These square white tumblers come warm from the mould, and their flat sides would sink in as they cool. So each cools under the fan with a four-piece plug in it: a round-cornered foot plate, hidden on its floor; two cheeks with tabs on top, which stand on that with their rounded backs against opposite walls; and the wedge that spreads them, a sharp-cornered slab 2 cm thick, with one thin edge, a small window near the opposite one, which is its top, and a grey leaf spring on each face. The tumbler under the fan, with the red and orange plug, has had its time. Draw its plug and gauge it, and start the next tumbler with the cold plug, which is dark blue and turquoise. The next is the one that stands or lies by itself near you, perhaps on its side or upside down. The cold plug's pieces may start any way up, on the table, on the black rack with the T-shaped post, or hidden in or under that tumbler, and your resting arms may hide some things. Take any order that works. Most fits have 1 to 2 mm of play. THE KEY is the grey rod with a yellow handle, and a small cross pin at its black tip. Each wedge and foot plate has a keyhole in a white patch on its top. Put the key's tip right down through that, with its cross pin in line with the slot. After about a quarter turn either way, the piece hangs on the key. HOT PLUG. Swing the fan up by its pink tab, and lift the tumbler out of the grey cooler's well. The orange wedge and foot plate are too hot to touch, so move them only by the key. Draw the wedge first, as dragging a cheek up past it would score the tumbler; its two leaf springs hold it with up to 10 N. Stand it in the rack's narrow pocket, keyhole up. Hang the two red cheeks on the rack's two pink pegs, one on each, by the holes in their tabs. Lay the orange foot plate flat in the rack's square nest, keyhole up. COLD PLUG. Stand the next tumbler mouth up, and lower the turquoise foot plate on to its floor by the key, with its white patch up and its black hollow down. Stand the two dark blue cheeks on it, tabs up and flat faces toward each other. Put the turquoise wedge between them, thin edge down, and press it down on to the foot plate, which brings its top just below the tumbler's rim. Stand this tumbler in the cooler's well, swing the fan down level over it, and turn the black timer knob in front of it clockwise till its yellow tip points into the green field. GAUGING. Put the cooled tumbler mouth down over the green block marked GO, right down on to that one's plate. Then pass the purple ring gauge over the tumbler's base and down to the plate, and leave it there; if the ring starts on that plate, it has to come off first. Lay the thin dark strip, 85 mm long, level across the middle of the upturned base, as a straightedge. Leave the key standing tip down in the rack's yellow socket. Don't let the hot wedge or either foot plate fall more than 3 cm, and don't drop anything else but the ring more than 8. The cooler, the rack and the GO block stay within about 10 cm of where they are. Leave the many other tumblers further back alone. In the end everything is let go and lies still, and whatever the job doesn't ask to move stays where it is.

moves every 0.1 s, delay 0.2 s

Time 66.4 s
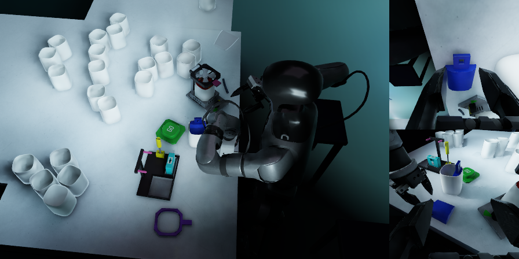C556 R548740436413538469466501594079e630702441 L539765408501598520401499512045e520714364

hold
L501509503
L501519506
L500521508
L497517507
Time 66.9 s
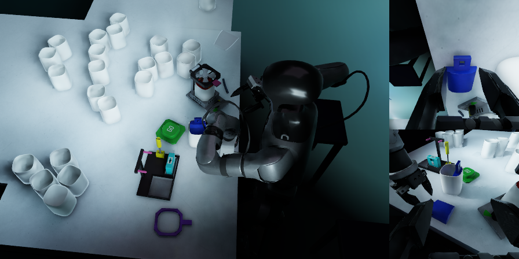C556 R548740436413538469466501594079e630702441 L540767407502598519401500512045e520715365

L497508505502500501471e499497502
L498504503501500501471e497495501
L500501502501501500482
L501501501500501500489
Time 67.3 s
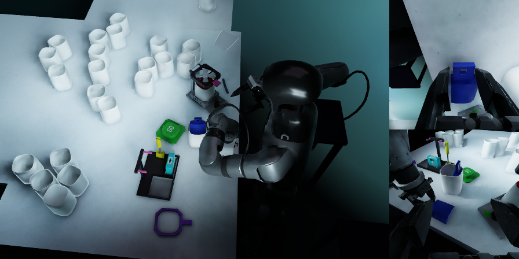C556 R548740436413538469466501594079e630702441 L539772409501598519401499511028e522718366

L501501501500501500489
L500500500500501501489
L500500500
hold
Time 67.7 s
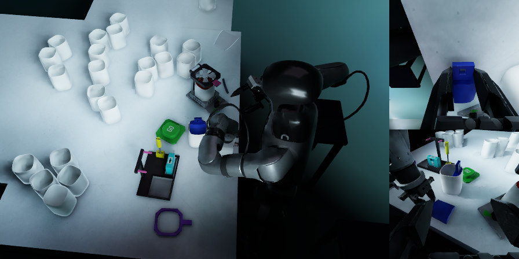C556 R548740436413538469466501594079e630702441 L539772409502598520401499512028e522717366

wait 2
L501497500
L501493500
L501487500
L501482501
L502476490502493490490
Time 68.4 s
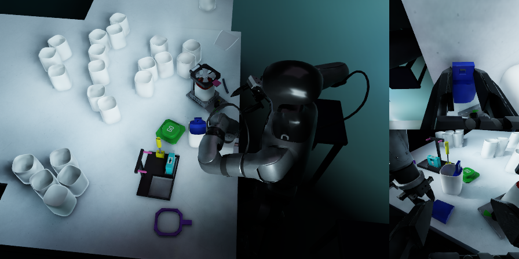C556 R548740436413538469466501594079e630702441 L540772409501598519401499513028e521716365

L503472479503485480490e485485465
L507468477503477471490e487486455
L516466484504475465490
L518465494505472462490
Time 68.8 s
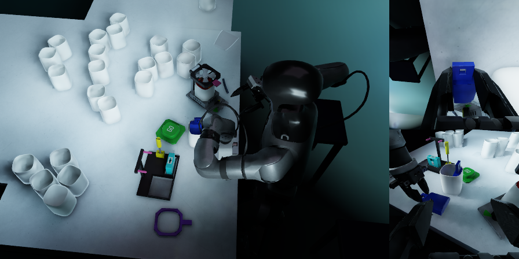C556 R548740436413538469466501594079e630702441 L538765403510598519401510501028e518713359

L515464498505470463490
L513462505505469463490
L508460508504469463490
L504459512504469463490
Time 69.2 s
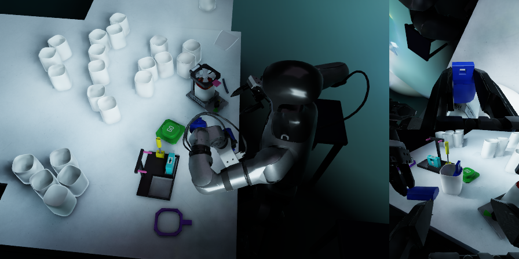C556 R548740436413538469466501594079e630702441 L543755399541586531418549470028e517710345

L498458513502468463490
L493458514502467464490
L489458514501466464490
L485459514501466464490
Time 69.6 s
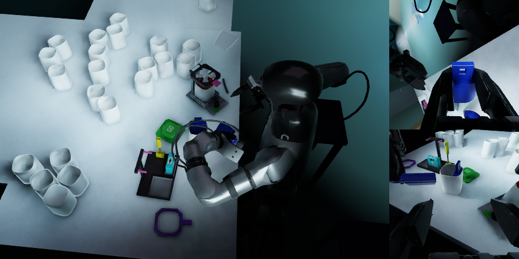C556 R548740436413538469466501594079e630702441 L544743401557565550461576447028e519709336

L482459515501467464490e510500480
L477462515501468463490e510502483
L472463515501468464490
L464469514501469464490
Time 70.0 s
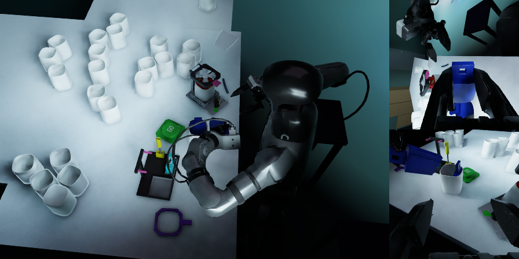C556 R548740436413538469466501594079e630702441 L539732405555542572518579441028e522708328

L461475513502470462490
L459483513501471461490
L456489512499471461490
L458495513496472462490
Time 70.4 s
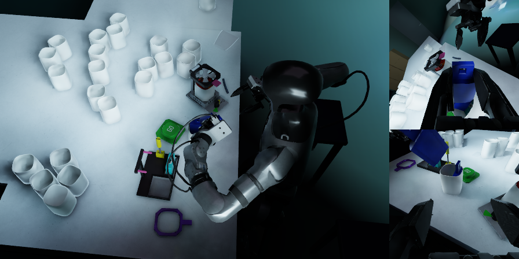C556 R548740436413538469466501594079e630702441 L528724410540521589568558455028e524708325

L462499513495472462490
L472502512494474464490e501507502
L480503512495476466490e501509503
L490501509497482474490
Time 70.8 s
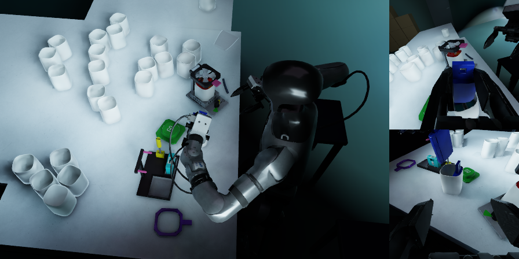C556 R548740436413538469466501594079e630702441 L515725414516515598597517482028e524709325

L495500505497486482490
L498503502499493491490
L499505501501497497490
L497501501
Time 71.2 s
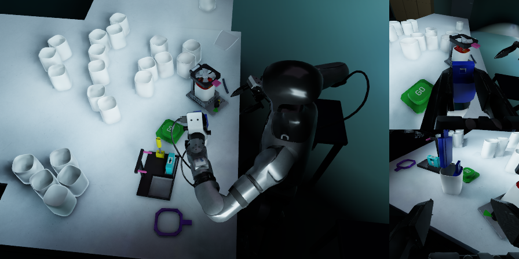C556 R548740436413538469466501594079e630702441 L512728417500519598599487502028e524712326

L497497500
L497494500
L497493500
L498494500
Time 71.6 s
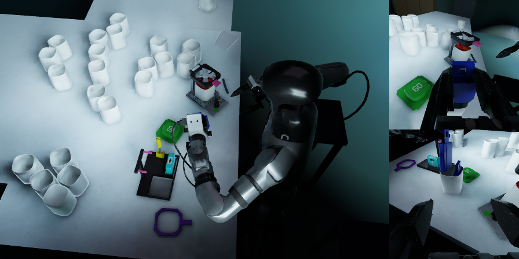C556 R548740436413538469466501594079e630702441 L512730417499519598599483504028e525713327

L498494500
L498494500
L498495500
L499497500
hold
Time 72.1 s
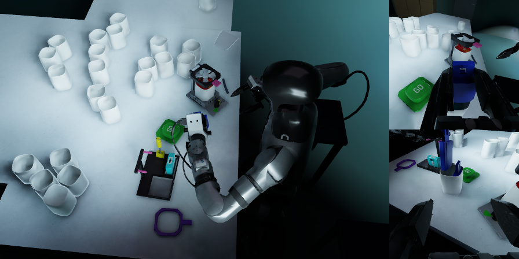C556 R548740436413538469466501594079e630702441 L512729417499518598599484504028e525713327

hold
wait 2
L499505500499502500490
L498511500499504501490
L497514500499503501490
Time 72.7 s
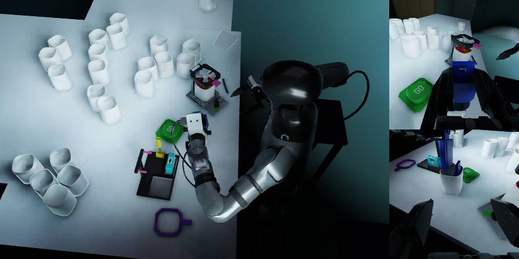C556 R548740436413538469466501594079e630702441 L512729417499518598599485504028e525713327

L499515500
L496511500
L493507500
L494507500
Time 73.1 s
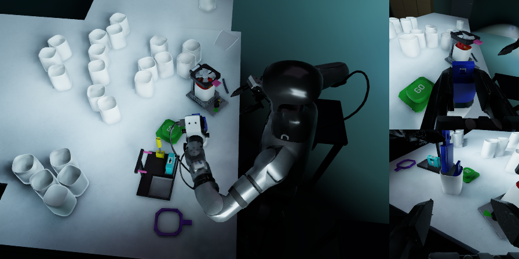C556 R548740436413538469466501594079e630702441 L511733417502518598599486501028e525715327

L497507500
L503508501499500505490
L508510500499500509490
L508508501499500508490
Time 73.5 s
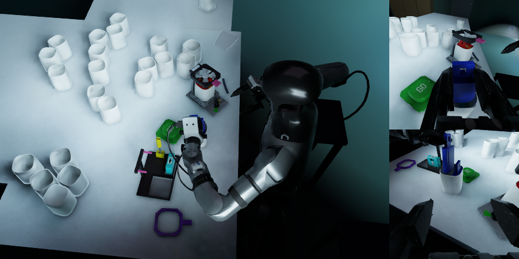C556 R548740436413538469466501594079e630702441 L509734417502518598599487500028e525716328

L505504501500500504490
L502502501
L502502501
L502502501
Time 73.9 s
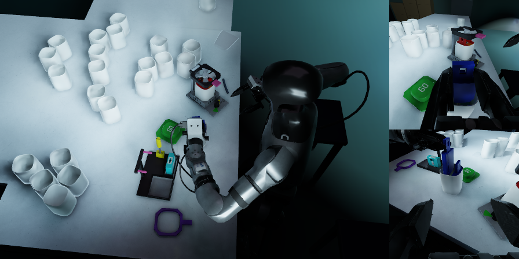C556 R548740436413538469466501594079e630702441 L511736417500518598600495501028e525716328

L502502501
L502502500
hold
hold
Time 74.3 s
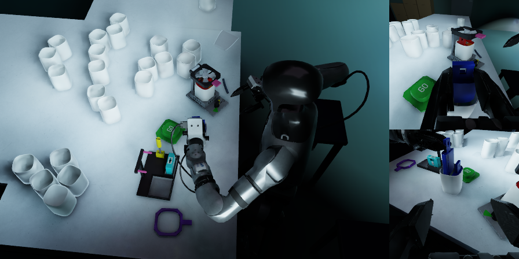C556 R548740436413538469466501594079e630702441 L511736417500518598600495501028e525717328

hold
L500504500
L501509499500500501490
L501515499499500502490
L501518498499500503490
L501519498500500504490
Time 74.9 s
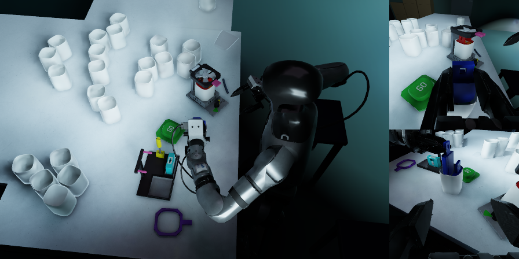C556 R548740436413538469466501594079e630702441 L512738417500518598600495501028e526718328

L501520497500500504490
L502518498500500504490
L502517498499500503490
L502514498
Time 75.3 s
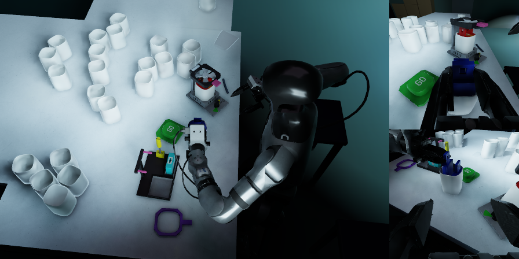C556 R548740436413538469466501594079e630702441 L512744417499519598600498501028e527721329

L501512498500501502490
L500507499
L501504499
L501502499
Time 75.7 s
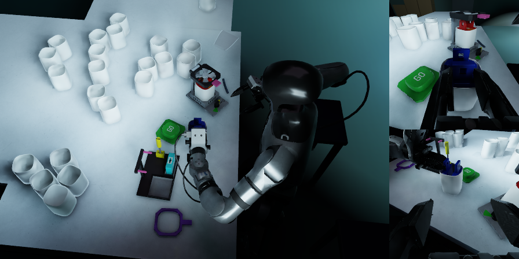C556 R548740436413538469466501594079e630702441 L512749416498519598600501502028e528723329

L501502499
L501502499
L501502499
L501502499
L501502499
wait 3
L500500499499501500490
L499499498500503500490
L499500497500504500490
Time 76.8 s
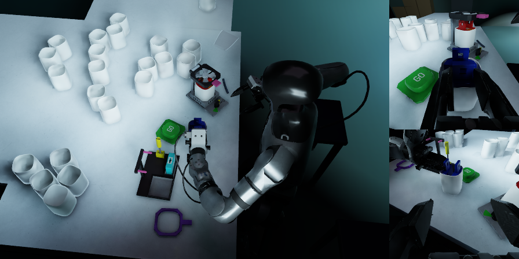C556 R548740436413538469466501594079e630702441 L513749416499518598600502501028e529724329

L497500496500504500490
L497501498
L497501499
L497501499
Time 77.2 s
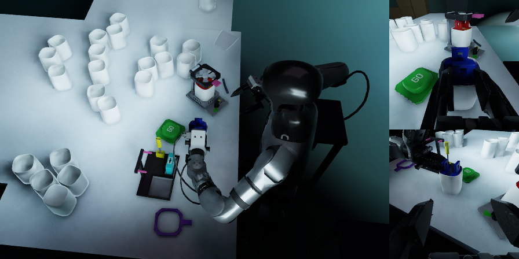C556 R548740436413538469466501594079e630702441 L513749415505518598600502495028e528723329

L497500500
L497500500
L497500500
L498500500
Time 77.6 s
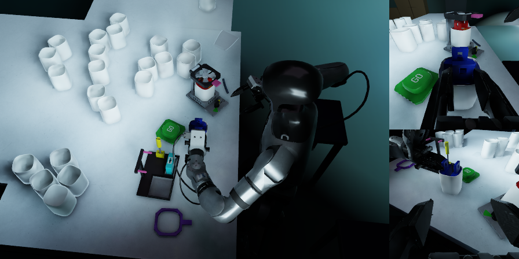C556 R548740436413538469466501594079e630702441 L513749415505518598600502495028e528723329

L498500500
L498500500
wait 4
L500500500500500500514
L500500500500500500510
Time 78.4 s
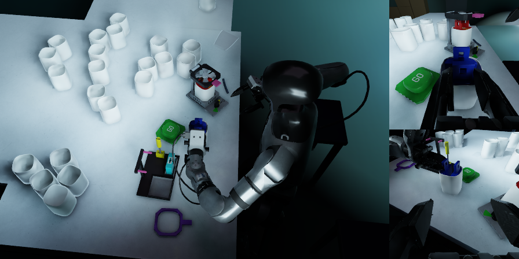C556 R548740436413538469466501594079e630702441 L513749415505518598600502495028e528723330

L501499500501501500506
L502498501
L502498501
L502498501
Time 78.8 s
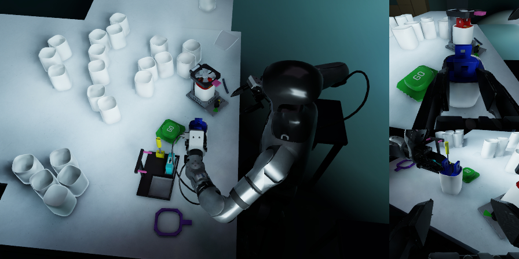C556 R548740436413538469466501594079e630702441 L512750415504519598600502496037e528723330

L502498501
L502498501
L501495495
L500492489
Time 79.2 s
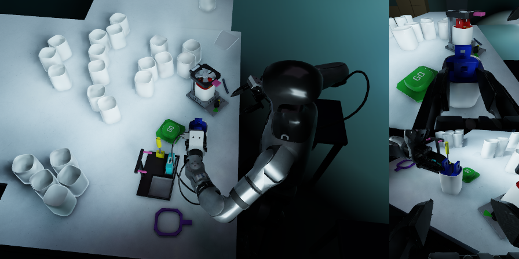C556 R548740436413538469466501594079e630702441 L512749415504519598600502495037e528723329

L499487481
L499483478
L495486475500490499500
L491490475500481498500
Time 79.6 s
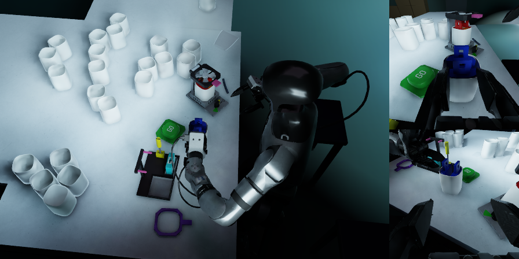C556 R548740436413538469466501594079e630702441 L512746409505519598600502495037e530720324

L486497475499470498540
L484500476498464498540
L485505479497460497529
L486509482497459497510e516515495
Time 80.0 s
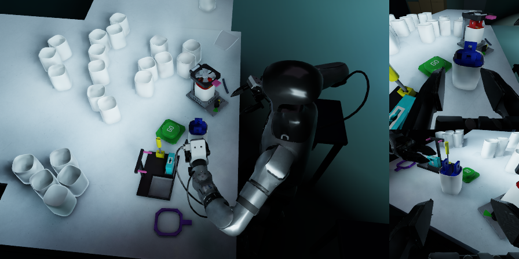C556 R548740436413538469466501594079e630702441 L508745400475522594597499526069e534717317

L489513484496459497500e516527503
L489513484495459498500
L486512482494460499500
L486514481494460499500
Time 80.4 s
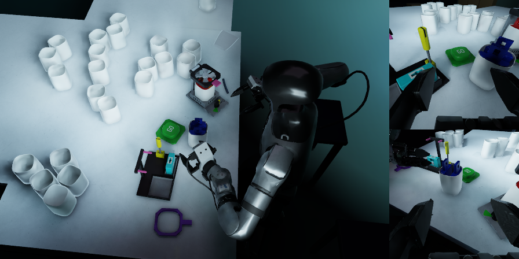C556 R548740436413538469466501594079e630702441 L504750394434528570572494569079e539723318

L484516480494464498500
L481517480494467498500
L478515481494472499500e509521525
L477514486495476499500e508518525
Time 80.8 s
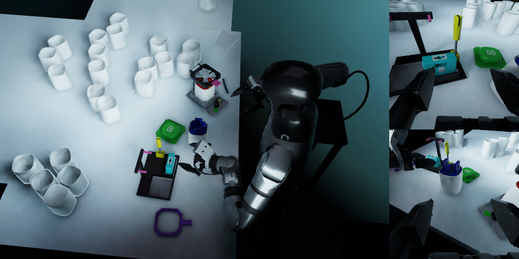C556 R548740436413538469466501594079e630702441 L499754390413532538539495592079e542733325

L485509489496486500500
L493505492496494501500
L499500496
hold
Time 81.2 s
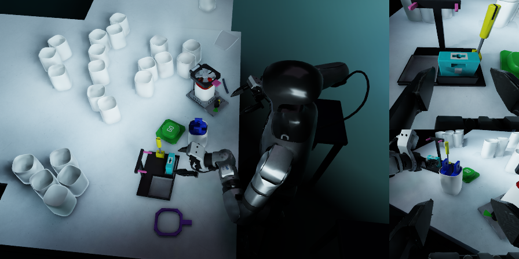C556 R548740436413538469466501594079e630702441 L493758386408536515515498599079e544738333

hold
hold
hold
hold
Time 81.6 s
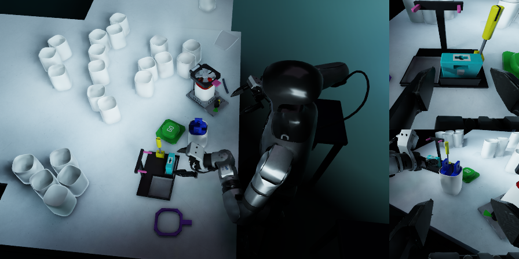C556 R548740436413538469466501594079e630702441 L492758385407535514514499599079e544738332

hold
hold
hold
hold
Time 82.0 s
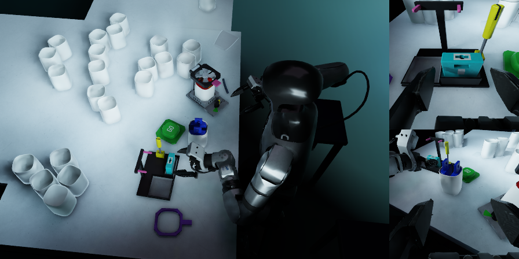C556 R548740436413538469466501594079e630702441 L493758385407535514514500599079e544738333

L490504502501500499500
L480508504
L476509504
L478507503
L487504501502499499472
L493502501502500500472
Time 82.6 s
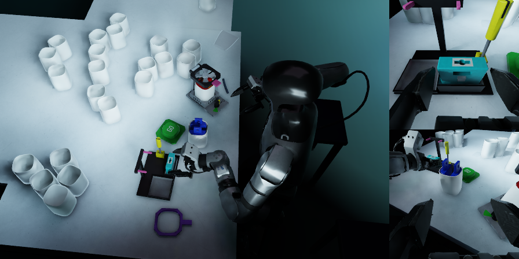C556 R548740436413538469466501594079e630702441 L487761386407535514515501599079e542738334

L497499502502500500483
L498499501501500500489
L498499501501500500489
L498499501501500500489
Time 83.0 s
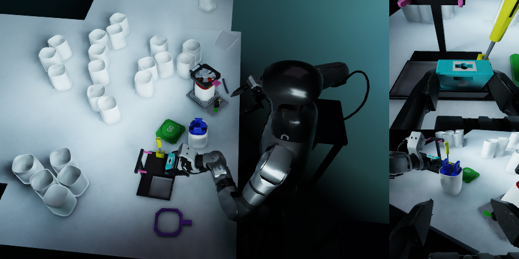C556 R548740436413538469466501594079e630702441 L485761386408535514515500599063e542738335

L498499501
hold
hold
hold
hold
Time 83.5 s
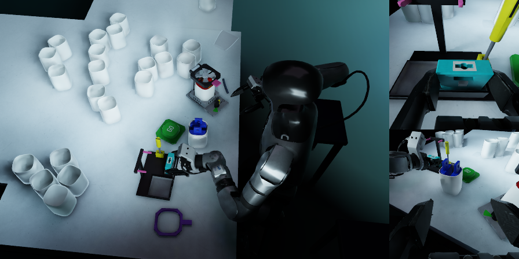C556 R548740436413538469466501594079e630702441 L485761386408536514515499599063e541738335

L500493500
L500486500
L500475500
L500469500
L505463509501508501490
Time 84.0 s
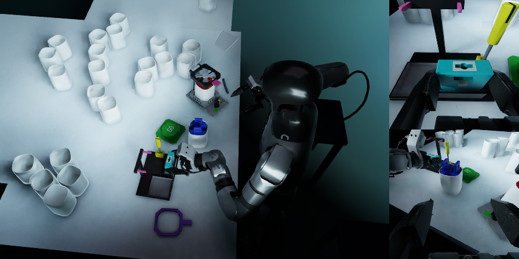C556 R548740436413538469466501594079e630702441 L485759387408536515515499599063e540737334

L511459518502516501490
L518455533503529502490e486485490
L523453545504538502490e483481493
L527458550503543501490
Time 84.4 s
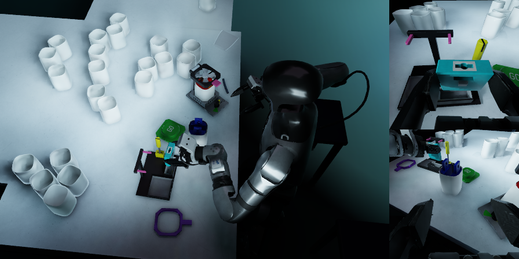C556 R548740436413538469466501594079e630702441 L487744392411534531532497595063e535732332

L529464548502544500490
L533475543502545497490
L535480538501544496490
L534486530500543495490
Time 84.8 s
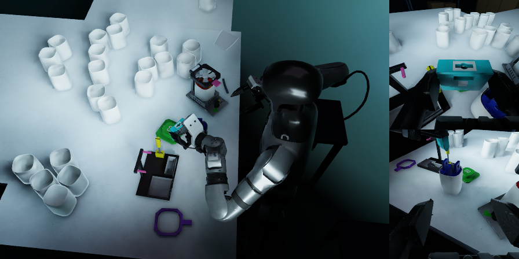C556 R548740436413538469466501594079e630702441 L496731408435530569572495570063e529725331

L534490525499543494490
L527502515498538493490e492493508
L522511509498534493490e494499510
L509514503498523496490
